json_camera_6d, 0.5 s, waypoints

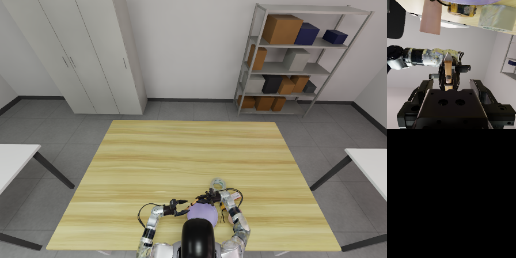R 25 403 920, -96 1 -27, 23 56 -80, 15. L -39 446 938, 97 -12 20, -23 -56 80, 53. Camera 1144, 2 -71 -71
{"right": {"position": [0.025, 0.403, 0.920], "rotation": [-0.144, 0.829, 0.540, 0.226, 0.559, -0.798], "gripper": 0.015}, "left": {"position": [-0.039, 0.446, 0.938], "rotation": [-0.010, 0.821, 0.570, -0.233, -0.556, 0.798], "gripper": 0.053}}

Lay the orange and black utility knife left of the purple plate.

{"right": {"position": [0.025, 0.403, 0.919], "rotation": [-0.144, 0.830, 0.539, 0.226, 0.558, -0.798], "gripper": 0.000}, "left": {"position": [-0.026, 0.446, 0.937], "rotation": [-0.048, 0.822, 0.568, -0.228, -0.563, 0.795], "gripper": 0.010}}
